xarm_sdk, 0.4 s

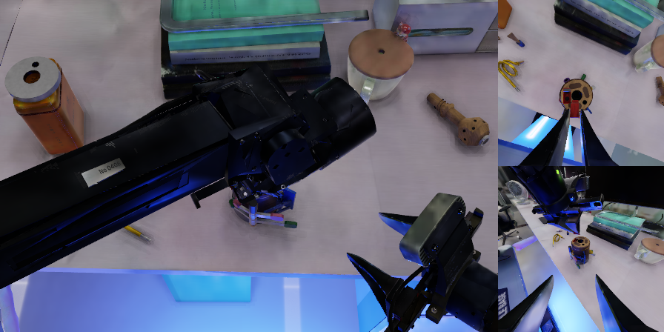R 192 -131 163, 62 71 -32, 75 -66 0, 60. L 291 -6 154, 46 7 -89, 42 -90 15, 11. Camera 6 3 682, 48 1 -88, 0 -100 -1
right.set_servo_cartesian([192.5, -131.5, 162.8, 179.8, -71.1, 49.2])
right.set_gripper_position(583)
left.set_servo_cartesian([291.4, -5.8, 154.2, 170.6, -26.1, 29.0])
left.set_gripper_position(110)

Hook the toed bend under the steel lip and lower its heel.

right.set_servo_cartesian([192.0, -131.5, 159.0, 178.8, -70.4, 50.5])
right.set_gripper_position(586)
left.set_servo_cartesian([291.8, 7.0, 131.1, 179.5, -30.1, 23.3])
left.set_gripper_position(44)
